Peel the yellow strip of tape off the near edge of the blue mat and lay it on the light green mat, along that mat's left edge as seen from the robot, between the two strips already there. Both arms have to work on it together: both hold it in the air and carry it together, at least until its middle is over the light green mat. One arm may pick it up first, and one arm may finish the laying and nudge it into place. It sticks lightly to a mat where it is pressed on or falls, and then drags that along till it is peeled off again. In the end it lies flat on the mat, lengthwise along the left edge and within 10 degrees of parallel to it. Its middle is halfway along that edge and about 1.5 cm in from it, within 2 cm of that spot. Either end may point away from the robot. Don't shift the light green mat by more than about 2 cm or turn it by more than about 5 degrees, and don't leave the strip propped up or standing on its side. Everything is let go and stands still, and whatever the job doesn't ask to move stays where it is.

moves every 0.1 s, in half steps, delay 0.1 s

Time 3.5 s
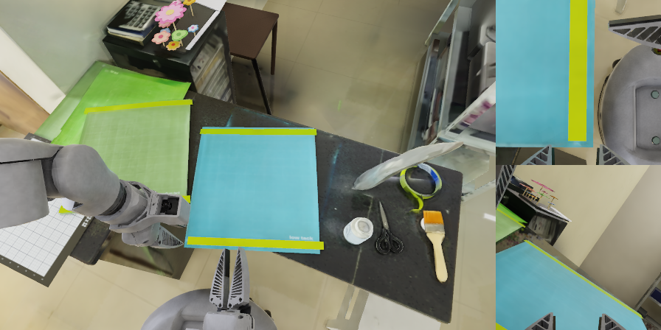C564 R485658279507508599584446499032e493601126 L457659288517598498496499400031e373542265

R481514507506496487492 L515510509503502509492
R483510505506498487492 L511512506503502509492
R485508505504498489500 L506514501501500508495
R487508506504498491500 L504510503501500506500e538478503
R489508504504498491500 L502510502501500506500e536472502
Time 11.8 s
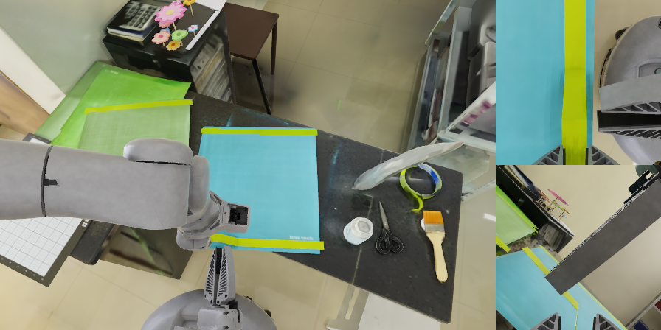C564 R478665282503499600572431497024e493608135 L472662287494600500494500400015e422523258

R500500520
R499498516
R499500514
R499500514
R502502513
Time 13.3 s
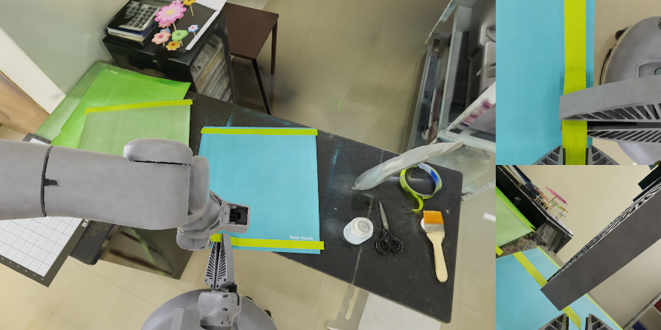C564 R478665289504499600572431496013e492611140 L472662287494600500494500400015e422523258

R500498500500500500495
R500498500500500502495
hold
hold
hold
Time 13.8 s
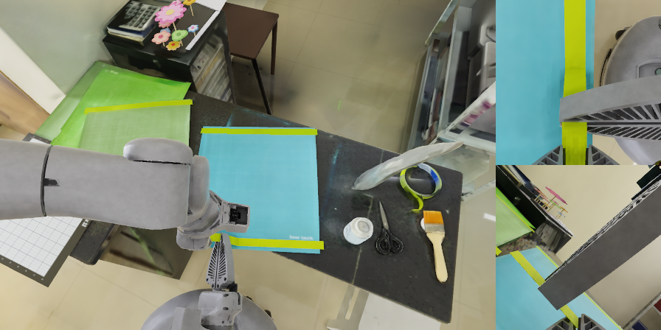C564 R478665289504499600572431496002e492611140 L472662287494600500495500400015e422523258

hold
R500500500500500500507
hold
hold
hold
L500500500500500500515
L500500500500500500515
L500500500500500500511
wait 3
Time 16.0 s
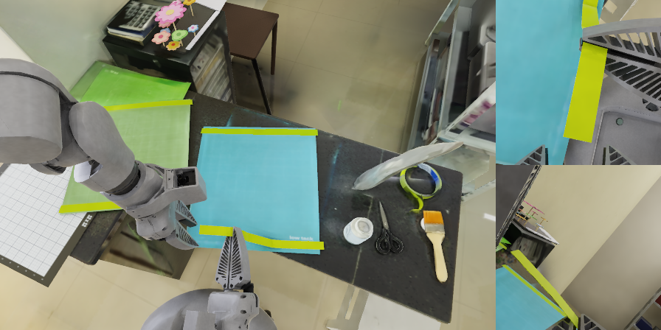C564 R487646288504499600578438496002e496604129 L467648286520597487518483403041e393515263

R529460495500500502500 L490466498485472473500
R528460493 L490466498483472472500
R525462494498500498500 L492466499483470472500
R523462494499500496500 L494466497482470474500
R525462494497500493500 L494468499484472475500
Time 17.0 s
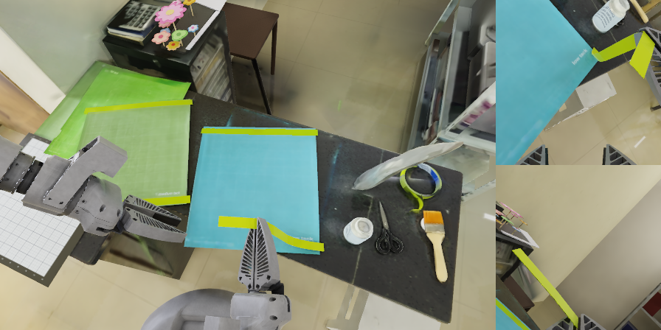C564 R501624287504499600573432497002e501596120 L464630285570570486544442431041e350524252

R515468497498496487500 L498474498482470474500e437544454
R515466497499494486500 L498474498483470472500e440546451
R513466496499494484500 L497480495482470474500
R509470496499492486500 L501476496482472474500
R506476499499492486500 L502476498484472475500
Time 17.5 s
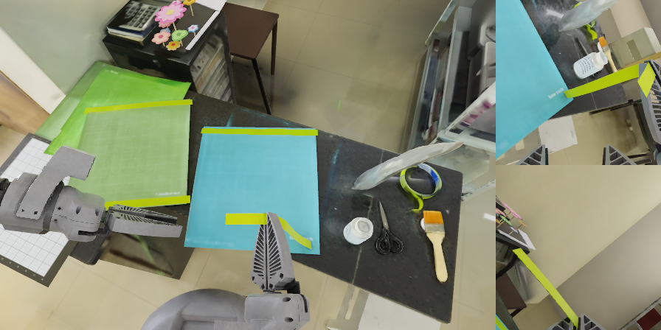C564 R505615286500499600565424500002e507594117 L465622285586551496543424451041e336533241

R502478500499492486500 L501478496483470472500
R491480504501486482500 L501476496483470472500
R484484509502480478500 L500476498482472474500
R469488515502476478500 L502476498482472474500
R462488520502476478500 L503480496483472472500
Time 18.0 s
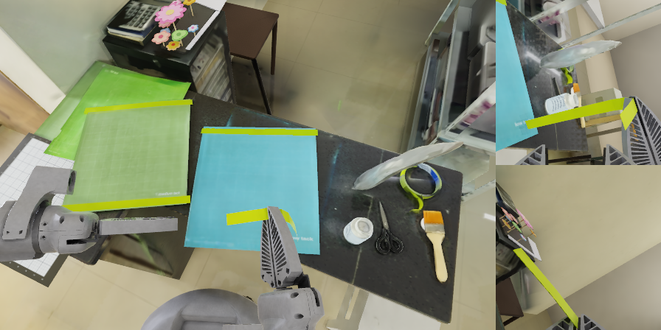C564 R505610287488500599551414506001e516593118 L466615285594531512533410472041e329539231

R459488523504476478500 L503482496483470472500
R459490525504476478500 L502484498482470474500
R457494527506476477500 L502484498484474477500
R459494525508478479500 L500486498487478479500
R467496523507480481500 L500488498489482484500
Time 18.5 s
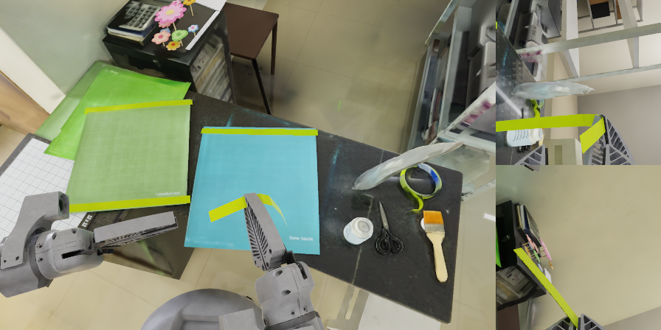C564 R497608292471500596534407511001e528596125 L467610285594514530518402489041e325545224

R474498520507484485500 L500494498490486486500
R477498516504488489500 L500496498492488488500
R481498513504490491500 L500498498493490493500
R484500509503492492500 L500498498495492493500
R488500508503494492500 L500498500495494493500
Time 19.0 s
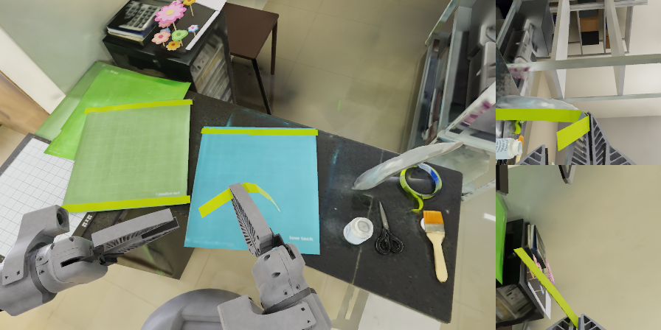C564 R490608296458500591522403510001e536599134 L467607285591506541507400498041e325549223

R488498508501494494500 L500500498495494495500
R486500508501494494500 L501498496497494495500
R488500508503494494500 L500500498497494495500
R491500506503496496500 L500500498497496495500
R493500503
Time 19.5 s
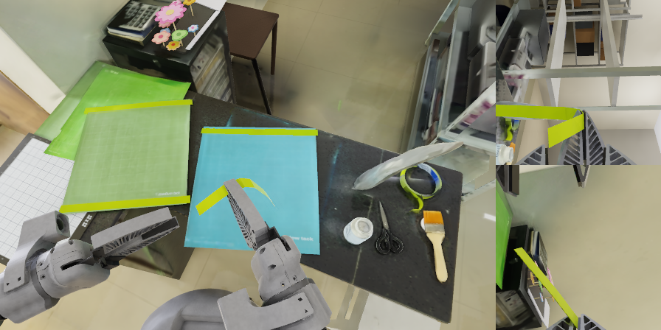C564 R488608298454501589516402509001e539600137 L467607285589503545503400500041e325550223

R496500501 Le503494509
Le503494509
L500488510
L497500504
L496510497
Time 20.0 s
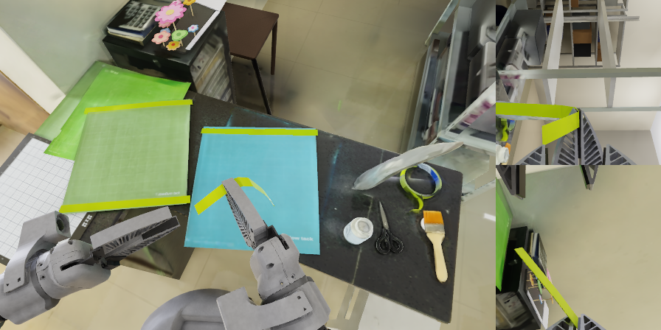C564 R488608298454500589516402509001e539601138 L467606285589502545502400500041e326550224

L498508498
hold
hold
hold
hold
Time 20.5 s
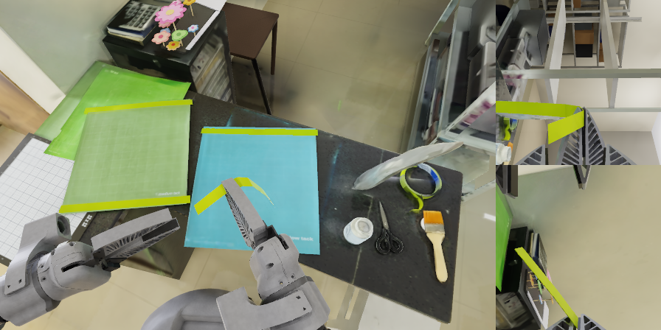C564 R488608298454500589516402509001e539601138 L467607284589503546502400501041e327551226

hold
L512516512503500496500
L526532525504502491500
L540534526504504489500
L545524518504504491500
L535514508503502494500
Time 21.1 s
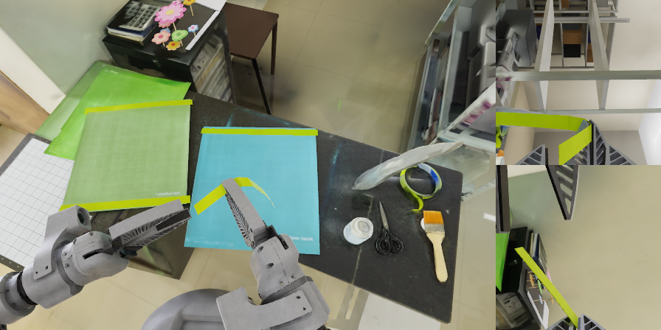C564 R488608298454500589516402509001e539601138 L472611290589496545496400498041e333555235

L530508505500502498490
L527502507498502500490
L525500507500500500494
L519500506
L512504502
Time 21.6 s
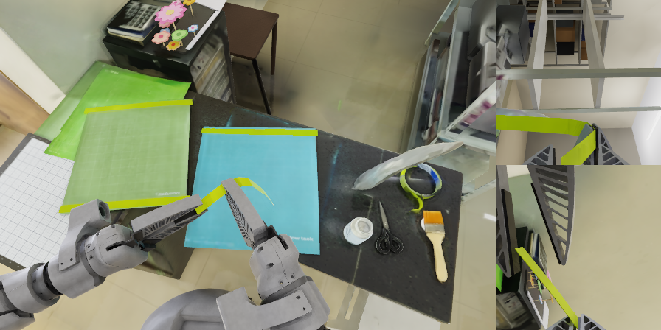C564 R488608298454500589516402509001e539601138 L478611292589493544494400497030e338559241

L508492501498500502479
L506480501498500502479
L504478501500502500481
L500490500500500500494
hold
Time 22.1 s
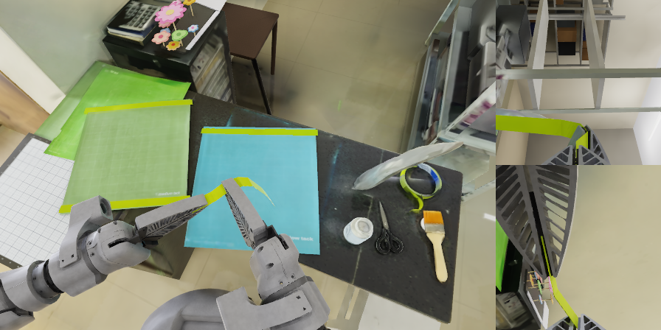C564 R488608298454500589516402509001e539601138 L480609293589494545495400498001e338558242

hold
hold
hold
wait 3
R473496513500486500500 L478496508500488500500
R446490529500472500500 L456492518500474500500
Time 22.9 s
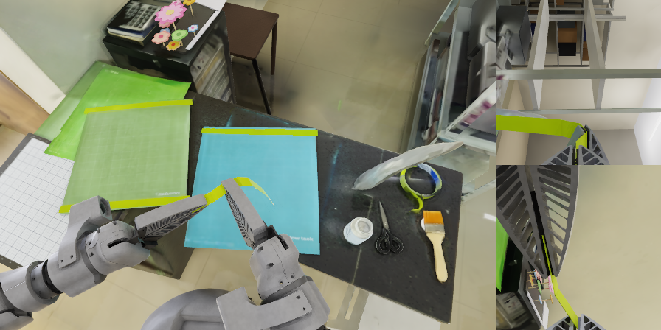C564 R487608299453500588516402509001e540601140 L479608293589494546495400498001e338558241

R448488527500472498500 L458492519502474500500
R446486527500472498500 L456490518502474500500
R437488531500470500500 L449492521500472500500
R440484530502472498500 L451490522500474498500
R440480530502472498500 L451488522500474498500
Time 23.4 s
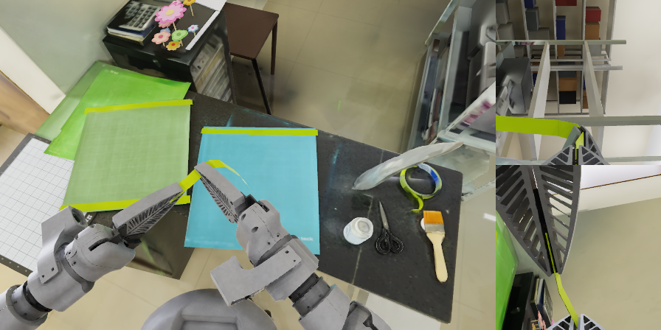C564 R474606306434501575514402514001e549604160 L467606299576494565496400496001e335561236

R435480533502472498500 L449486525500474500500
R433476535502472498500 L446486527500474500500
R433474535504472499500 L446484529500476498500
R433472535504474499500 L446484529502476498500e497520485
R433470535504474501500 L446484531502476500500e497520485
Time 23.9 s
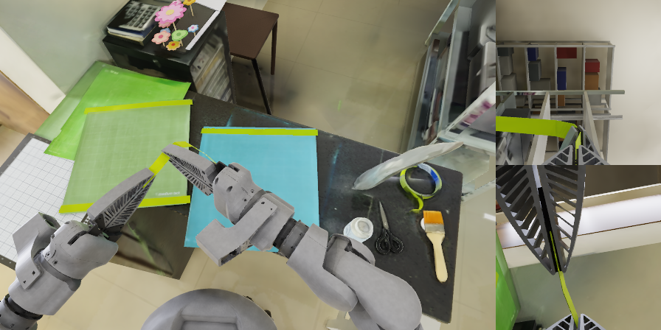C564 R459605314419502559510402517001e550606184 L454603306560494580496400496001e334565234

R454474518504482501500 L465498516500486500500
R454470520504484501500 L462498518498488500500
R440476526502484502500 L451498526498486500500
R431470532502482502500 L441490532500482500500
R454472520502486502500 L464494522500488500500
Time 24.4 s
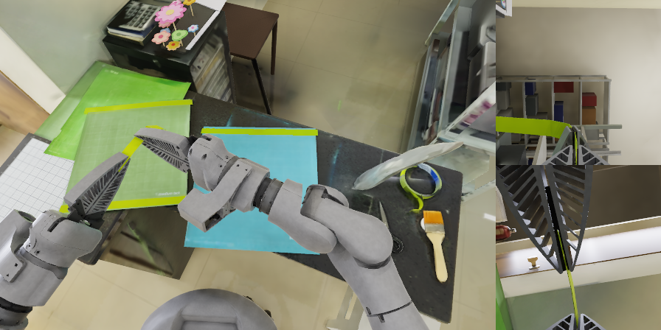C564 R448603321412502547507402518001e544607202 L444601311549494587496400495001e333566231

R454472520504488503500 L462494522500490500500
R440478526502488502500 L450494528500490502500
R429474532502486502500 L439492534500488502500
R456474520504490503500 L461494523500494500500
R456474520504494503500 L463492524500496500500e482482474
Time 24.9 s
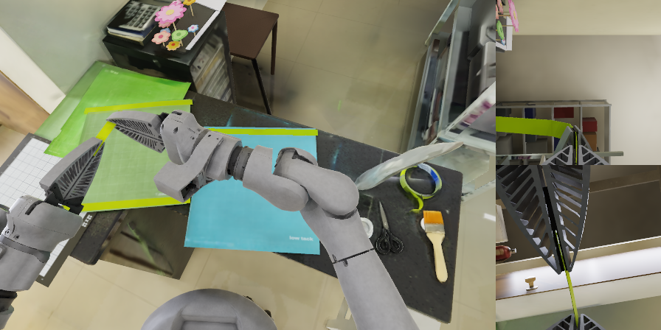C564 R435600328408502538506402519001e535605219 L432599318539494592497400495001e331563229

R442478528502494502500 L450492532500494500500e477474467
R445484523500492500500 L451502524498494502500
R454482516502494500514 L460504519
R456482518502496502508 L464502522498496500500
R460488517502496502515 L468498519
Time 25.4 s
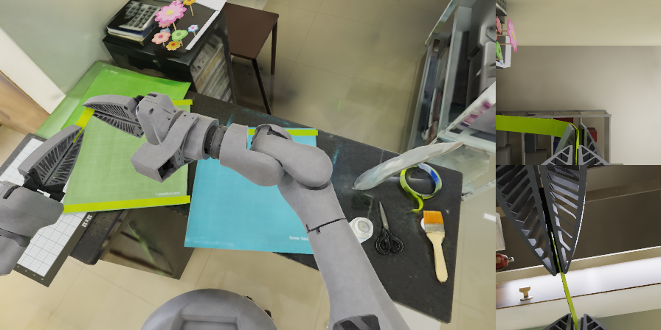C564 R423597334406501534505402518008e525601230 L421597325536494593497400495001e326557223

R469490517502498500511 L479496513
R482492511500500500520 L476498518
R490494508500500502514 L469498523502496500500
R510498500500500502512 L455498537500490500500
R526498490500500500506 L448498550500488500500
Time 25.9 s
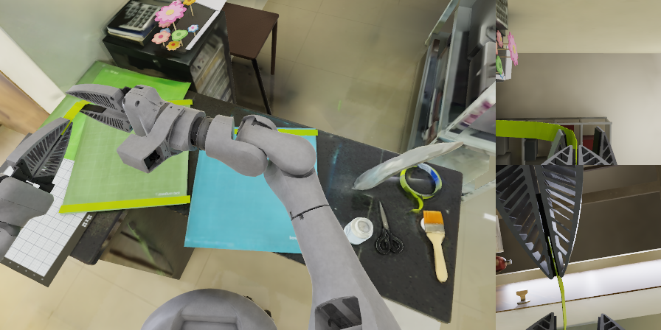C564 R418596337405501533505402518032e521599233 L414597329533495594497400495001e325554221

R532498490 L453494548502488502500
R533502488 L455496549500490500500
R533502486 L452496554500490500500
R531504487 L457496549500492500500e499498496
R528504489500502502500 L457496549500492500500e500506498
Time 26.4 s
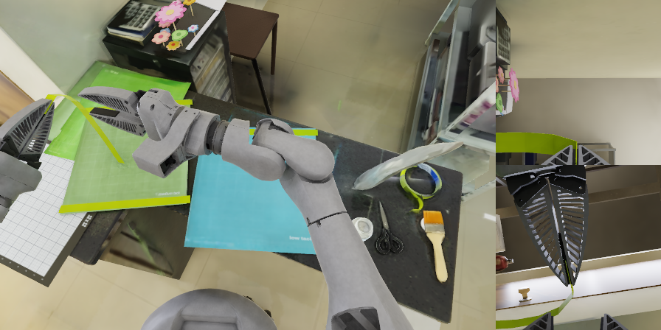C564 R425597334405502533504402517035e526600231 L402595342523494597498400495001e325552222

R528502489500506502500 L453526544494488501500
R528500489500508502500 L450522550494486501500
R519504493 L469506535498492500500
R517506495498504502500 L467498539500492500500
R521502496498506502500 L461500550500490500500
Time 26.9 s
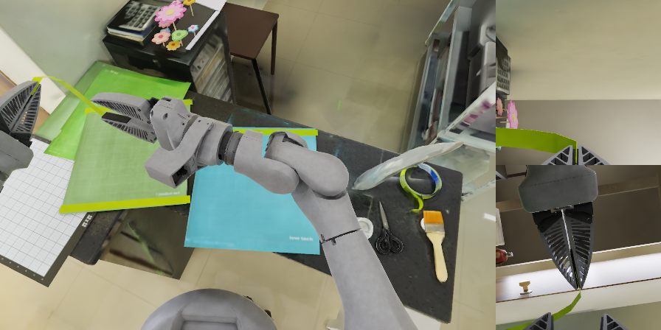C564 R430597332407501536505402517035e530602225 L392597352516497599499400497001e326553223

R525502494500508502500 L453510557498488502500
R517504495 L467522535496492501500
R517506495498506500500 L469516537496492499500
R521502498498506500500 L461512550498490500500e509530506
R521504494500506500500 L458518553496490499500e511536506
